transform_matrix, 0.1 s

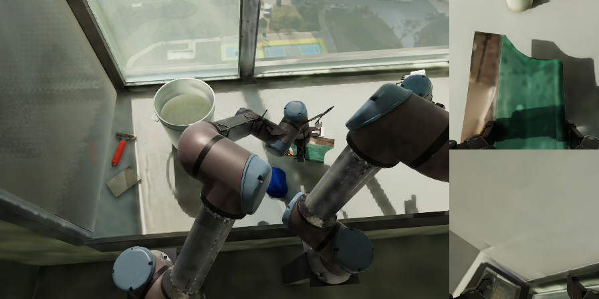R 496 -733 281, 29 -63 -72, 74 63 -25, 87. L 441 -314 83, -2 -30 -95, -97 24 -5, 82. Camera -93 43 1121, 48 -2 -88, -7 -100 -2
right matrix: -0.611 0.736 0.291 0.496 0.459 0.629 -0.627 -0.733 -0.645 -0.250 -0.722 0.281; gripper: 0.087
left matrix: -0.249 -0.968 -0.022 0.441 -0.923 0.244 -0.297 -0.314 0.293 -0.053 -0.954 0.083; gripper: 0.082

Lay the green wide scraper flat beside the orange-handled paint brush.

right matrix: -0.612 0.736 0.290 0.496 0.460 0.629 -0.626 -0.732 -0.643 -0.250 -0.724 0.281; gripper: 0.088
left matrix: -0.250 -0.966 -0.072 0.339 -0.928 0.260 -0.266 -0.349 0.275 0.000 -0.961 0.035; gripper: 0.072
